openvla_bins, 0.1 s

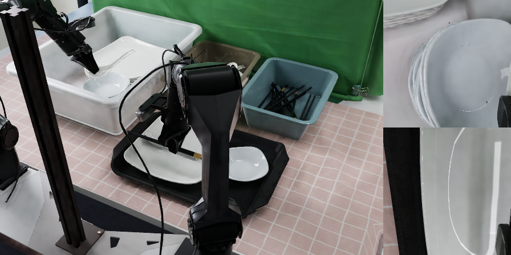R -44 48 1107, -11 75 65, 47 -54 70, 11. L -275 -170 1231, 55 63 55, 62 13 -77, 3. Camera 802, -1 -78 -62

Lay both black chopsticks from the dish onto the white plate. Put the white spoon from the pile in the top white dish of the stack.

128 134 132 128 128 128 0 128 136 134 129 128 128 0
